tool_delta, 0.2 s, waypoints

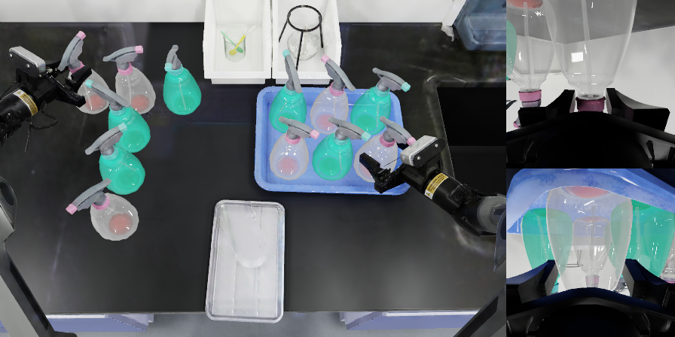R 276 768 417, -55 35 76, -82 -2 -58, 73. L -380 727 599, 51 23 83, -85 -3 53, 35. Camera 860, 1 90 44, 100 -1 0

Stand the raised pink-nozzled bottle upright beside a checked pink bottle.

R492499502500499497459 L504499499501498498529
